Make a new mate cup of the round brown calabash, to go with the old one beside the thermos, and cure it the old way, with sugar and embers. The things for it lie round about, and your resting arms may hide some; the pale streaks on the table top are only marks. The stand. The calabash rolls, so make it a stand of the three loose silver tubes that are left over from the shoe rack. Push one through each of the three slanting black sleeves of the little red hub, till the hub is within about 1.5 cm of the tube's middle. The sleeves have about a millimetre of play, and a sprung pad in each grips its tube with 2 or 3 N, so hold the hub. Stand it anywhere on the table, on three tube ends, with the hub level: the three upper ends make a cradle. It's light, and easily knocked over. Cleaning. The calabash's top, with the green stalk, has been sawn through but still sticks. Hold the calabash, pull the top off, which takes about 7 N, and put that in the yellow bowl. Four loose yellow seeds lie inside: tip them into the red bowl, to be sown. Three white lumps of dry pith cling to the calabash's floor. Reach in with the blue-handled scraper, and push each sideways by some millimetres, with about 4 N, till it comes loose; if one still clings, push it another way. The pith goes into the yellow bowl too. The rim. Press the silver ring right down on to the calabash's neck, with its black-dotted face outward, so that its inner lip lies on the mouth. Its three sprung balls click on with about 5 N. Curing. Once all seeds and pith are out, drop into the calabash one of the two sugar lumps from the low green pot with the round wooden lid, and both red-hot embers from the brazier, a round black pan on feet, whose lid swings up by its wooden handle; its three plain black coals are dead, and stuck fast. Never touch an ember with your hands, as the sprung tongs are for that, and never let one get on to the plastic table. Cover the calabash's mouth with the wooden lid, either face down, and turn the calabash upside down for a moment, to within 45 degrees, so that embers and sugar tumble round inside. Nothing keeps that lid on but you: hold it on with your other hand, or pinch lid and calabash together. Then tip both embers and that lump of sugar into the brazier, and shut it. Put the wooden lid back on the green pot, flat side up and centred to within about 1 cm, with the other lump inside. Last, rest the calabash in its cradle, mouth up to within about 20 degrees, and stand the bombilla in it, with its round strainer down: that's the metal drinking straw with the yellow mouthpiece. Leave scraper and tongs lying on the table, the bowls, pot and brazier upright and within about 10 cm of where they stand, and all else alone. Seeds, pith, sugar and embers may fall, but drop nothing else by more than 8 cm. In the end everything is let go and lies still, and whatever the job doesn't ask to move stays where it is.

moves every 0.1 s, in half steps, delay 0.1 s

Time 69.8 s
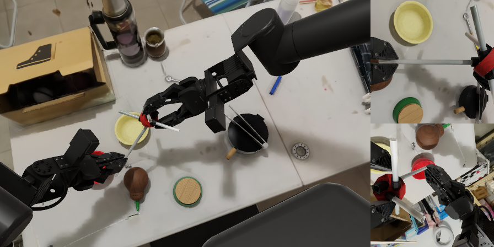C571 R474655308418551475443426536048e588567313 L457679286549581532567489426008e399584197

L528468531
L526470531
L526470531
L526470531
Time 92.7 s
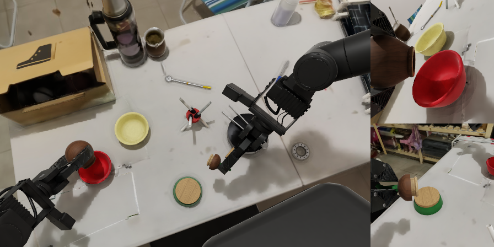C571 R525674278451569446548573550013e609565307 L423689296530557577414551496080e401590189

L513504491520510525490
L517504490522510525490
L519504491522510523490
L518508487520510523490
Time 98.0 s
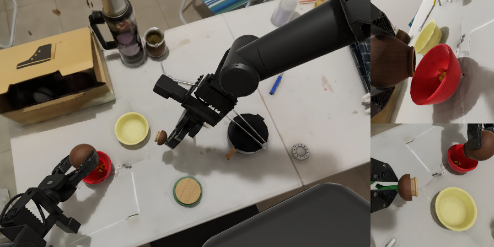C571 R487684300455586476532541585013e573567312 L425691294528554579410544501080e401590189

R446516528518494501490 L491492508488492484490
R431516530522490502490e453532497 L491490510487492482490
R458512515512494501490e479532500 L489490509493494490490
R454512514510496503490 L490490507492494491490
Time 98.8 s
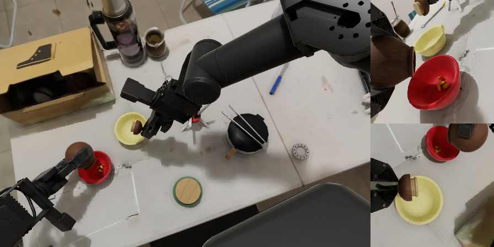C571 R466690311455589494522518596013e558575310 L422690295533562572422561483080e401589190

R460510515510496503490 L494494505493496490490
R458508515512496503490 L494494507493496490490
R466508511510496503490 L494494507494496492490
R474508511508498500490e491532495 L496496505495498494490
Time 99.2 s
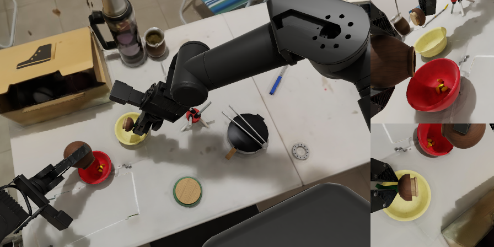C571 R459692314454589499519511598013e554581309 L422689295535563569428565477080e400588191

R481508509506498500490e497536497 L496496505497498495490
R479506500 L496494505497498495490
R485504502501500502490 L497494503
R492502498 L494494505489494488490
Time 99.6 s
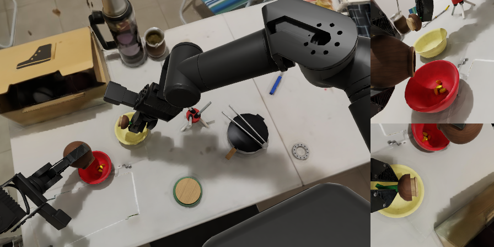C571 R457693316454589501518508598013e553584309 L422689295536564568430567474080e400588193

R495500496e508522502 L493496502480490477490
R497500497e510526503 L490492505478488475490
R495500494 L491494504477488472490
L492496500477488472490
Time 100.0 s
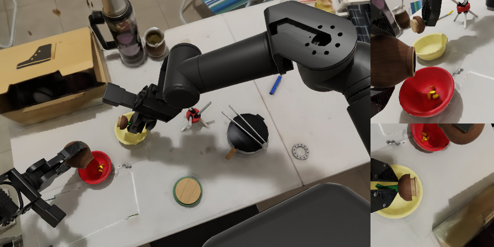C571 R456693316453589502517507598013e554587309 L421689294543567561445573459080e400587198

L492498500476488474490
Re506520500 L493502494474490474490
Re508522500 L494502492474490474490
L493504496486492485490
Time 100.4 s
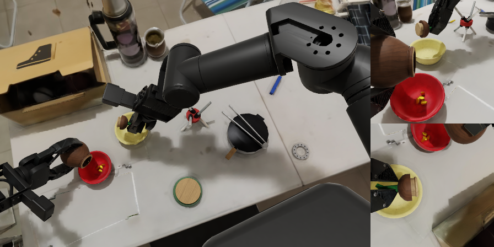C571 R456693316453588502517507598013e555589309 L421688294554566552467573441080e400587208

L495506496
L499504496
hold
hold
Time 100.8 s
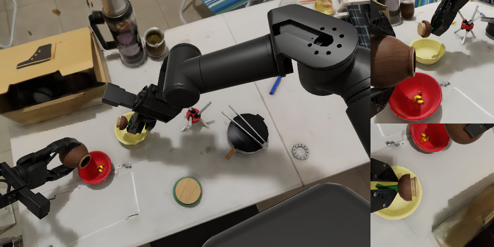C571 R455693315453588502518508598013e555591309 L420688294554567551468572439080e400587211

R499528504
R498552506
R501550498
R502542494
R498534499e496538491
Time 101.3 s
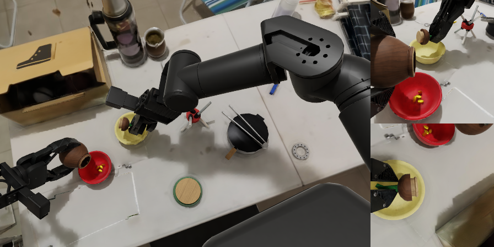C571 R455700317453588502518507598013e554595308 L420688294554567551468572439080e400587211

R501534498e499540489
R496526493
R497516495
R497512495
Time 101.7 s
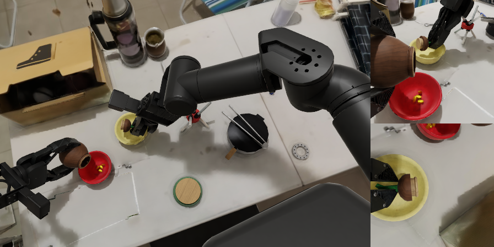C571 R455706317453588502518507598013e553600306 L420688294554567551468572439080e400587211

R497514497
R499518498
R499518496e502526492
R501518496e504528493
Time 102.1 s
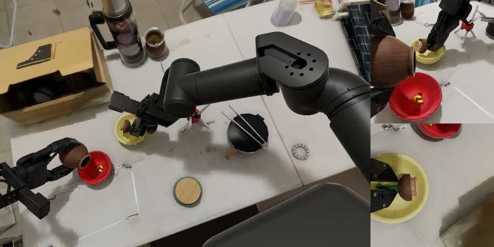C571 R455709318454589503517506598013e552603305 L420688294554567551468572439080e400587211

R498510493
R499504498
hold
hold
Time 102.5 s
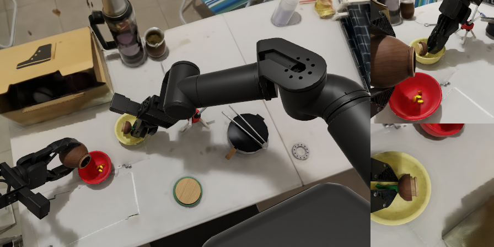C571 R455710317453588502518507598013e553605304 L420688294554567551468572439080e400587211

hold
hold
R499500498500500500518
R499500498500500500518
R499500498500500500515
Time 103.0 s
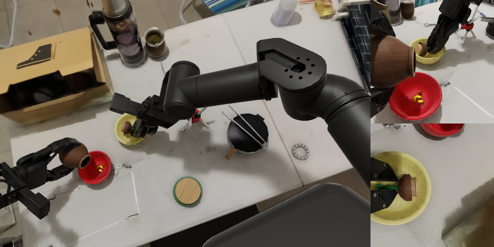C571 R455710317453588502518507598019e553605304 L420688294554567551468572439080e400587211

R501500498498500499507
hold
hold
hold
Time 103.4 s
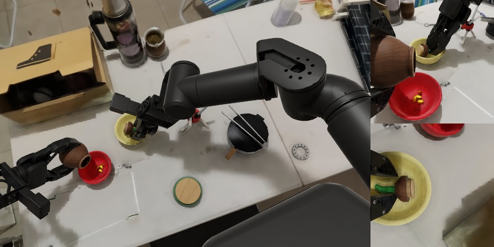C571 R455710317453589501518508598030e553605304 L420688294554567551468572439080e400587211

hold
R503456503
R509412505502504501500
R524394519504514501520
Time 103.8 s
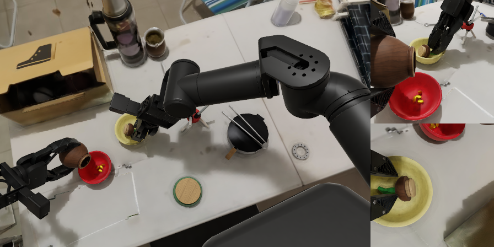C571 R456703317454589502520508598030e557602306 L420688294554567551468572439080e400587211

R542404521502520501520
R567420528502528501515
R580428532502534501506
R577444529502530501500
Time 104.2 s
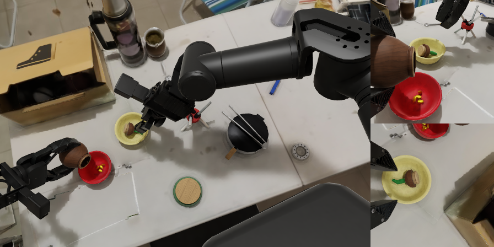C571 R467688321456589511536507593049e568596311 L420688294554567551468572439080e400587211

R564456523502526501500
R559464519502524501500e566502501
R562472522502526501500e566506496
R567482520499528502500
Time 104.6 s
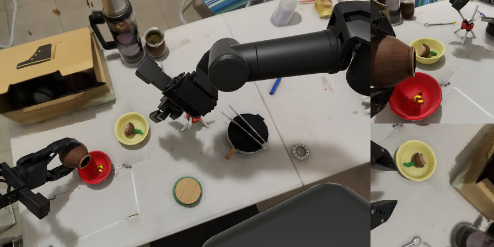C571 R482679327460589522556505583050e585595312 L420688294554567551468572439080e400587211

R560490515500524500500
R561496518500524500500
R565500519500528500500
R561504518501526498500
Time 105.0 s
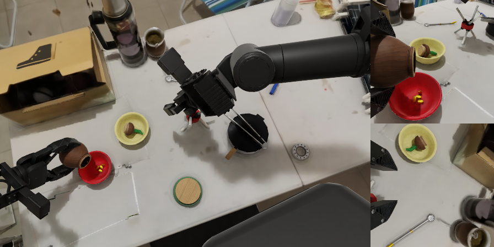C571 R495677332465589530571504570050e596596311 L420688294554567551468572439080e400587211

R561504513500524500500
R566502517500526500500
R563504518499526498500
R560502517500526500500
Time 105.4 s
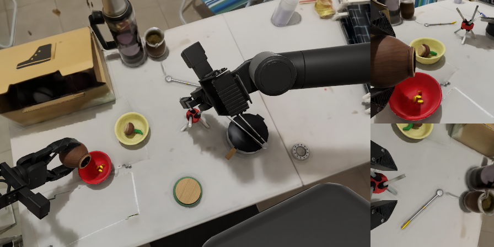C571 R507678336472589536583503556050e605597308 L420688294554567551468572439080e400587211

R565500519502528501500
R562504516501524498500e537492486
R560504515501524498500e533492487
R567504520501526498500
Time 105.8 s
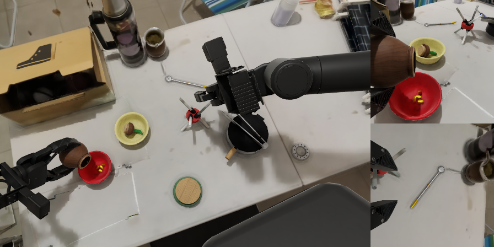C571 R519678340479588542592503540050e613597305 L420688294554567551468572439080e400587211

R563506518501524498500
R563514514501524498500
R566518515500528500500
R564520515500526500500
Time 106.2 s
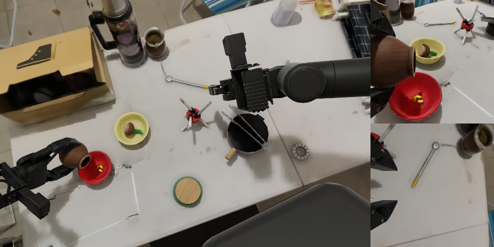C571 R530679344487588545597502524050e618597302 L420688294554567551468572439080e400587211

R563524514501524498500
R564528515501526498500
R564530515499526498500
R566532517499526498500
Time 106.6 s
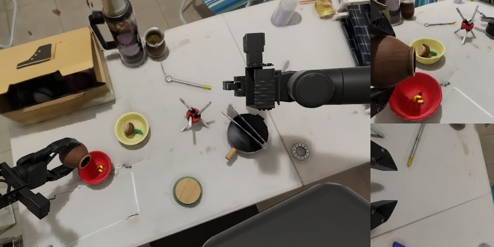C571 R542683348495588548600502506050e623598299 L420688294554567551468572439080e400587211

R568532518501526498500
R568534516501526498500
R568534516499526498500
R570532518499526498500e506498495
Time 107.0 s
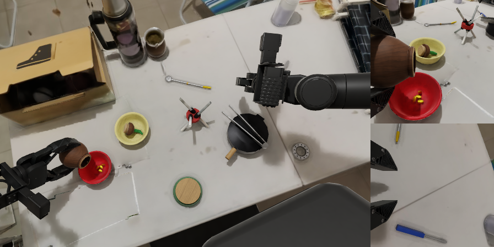C571 R555688352504588548599502487050e626600296 L420688294554567551468572439080e400587211

R566530517501526498500e505498497
R565528519501526496500
R565528519501526498500
R563530514501524498500
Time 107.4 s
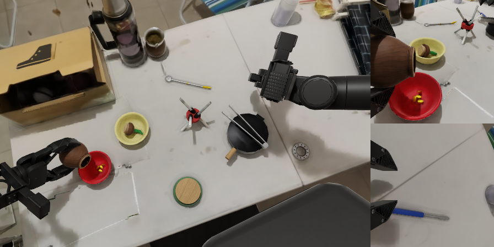C571 R567694357514587547595501469050e627600295 L420688294554567551468572439080e400587211

R542520506501516498500
R532516505499512498500
R531516507499512498500
R531514509501512498500
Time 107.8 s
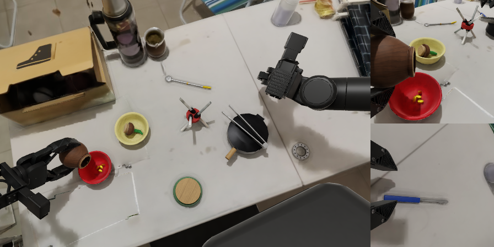C571 R577698359521587544590500457050e627601295 L420688294554567551468572439080e400587211

R524512505500510500500
R520510504500508500500
R517508505500506500500
R513506504500506500500
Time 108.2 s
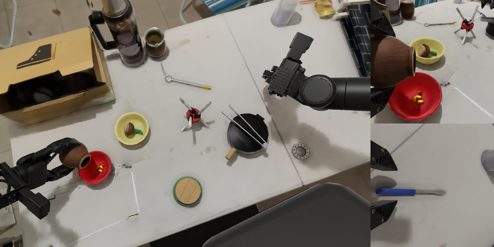C571 R580700360524587543588500452050e627602294 L420688294554567551468572439080e400587211

R513506504500506500500
R514506502500506500500
R514506502
R508504500
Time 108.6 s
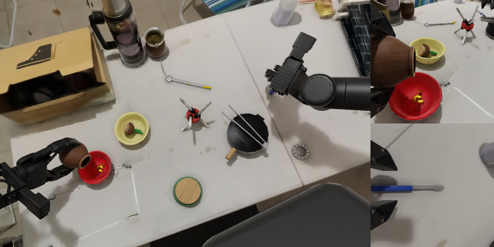C571 R583701361525587543586500449050e627602294 L420688294554567551468572439080e400587211

R504502499
hold
hold
R509528511501502498486
R514554523502502499486
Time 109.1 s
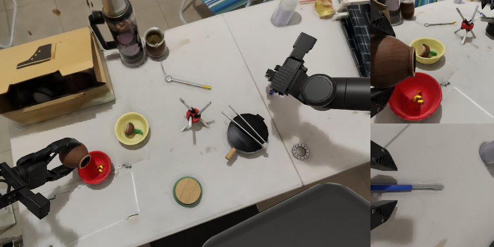C571 R584702362525587543586500449049e626603294 L420688294554567551468572439080e400587211

R511550514501500498489
R512540508
R509538513
R508530509
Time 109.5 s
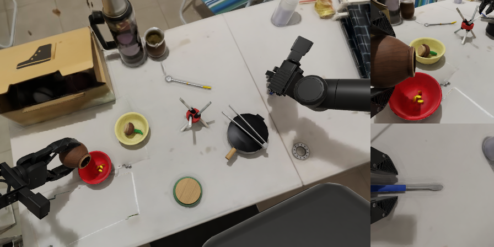C571 R586710366526586544585501448037e623606296 L420688294554567551468572439080e400587211

R505520504
R502510501500500500464
R501506498500500500464
R504506495498500499474
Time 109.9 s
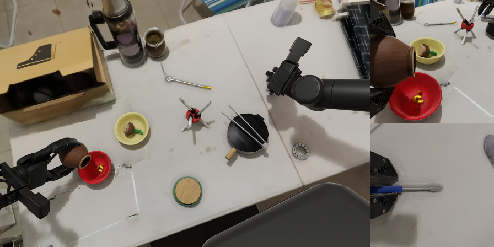C571 R586713368526586544585501448019e622608296 L420688294554567551468572439080e400587211

R504506493498500499490
R504506493498500499490
R502506492498500499489
R502462492
R502416492
R498430508
